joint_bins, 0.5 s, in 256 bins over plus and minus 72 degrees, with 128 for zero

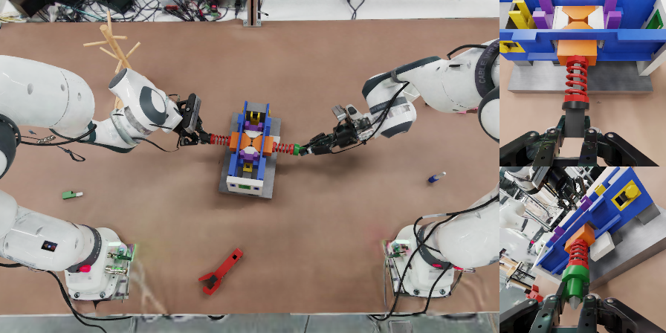R joints 19 18 3 -145 92 112 -115, 309 -160 107, -23 91 -34, 71 -9 -70, 22. L joints -17 8 -21 -144 -63 154 118, 362 186 103, -7 -51 -86, -99 14 0, 24. Camera -86 22 1039, 34 0 -94, -1 -100 0

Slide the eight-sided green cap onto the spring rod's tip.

128 128 128 128 128 128 128 1 128 128 128 128 128 128 128 1
